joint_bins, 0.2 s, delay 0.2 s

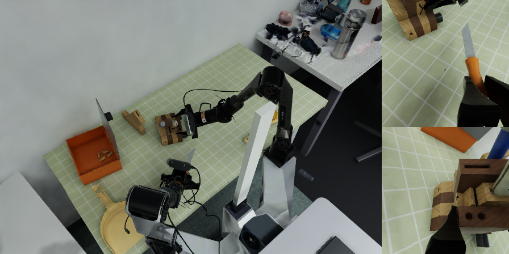R joints 33 103 -38 -13 -31 -35, 346 -36 91, 64 56 -52, 75 -33 57, 64. L joints -58 76 -5 -2 -28 3, 150 83 67, 43 -63 -65, -83 -56 -2, 22. Camera -321 443 1147, 47 -39 -79, -64 -77 0

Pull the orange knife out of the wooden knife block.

128 128 128 128 128 128 133 119 148 116 134 123 122 28
